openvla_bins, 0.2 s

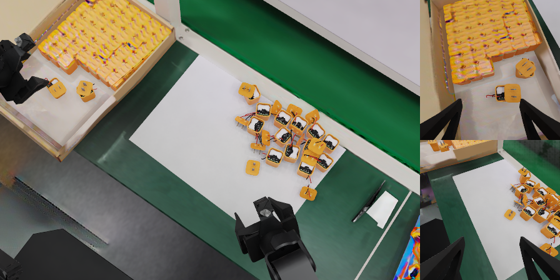R 87 138 1263, -34 -53 78, 91 -41 12, 69. L -373 -148 1374, 49 -15 86, 59 78 -20, 72. Camera 1394, 0 -29 -96

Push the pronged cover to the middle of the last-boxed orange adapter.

128 128 128 128 128 128 178 129 128 135 129 126 123 185
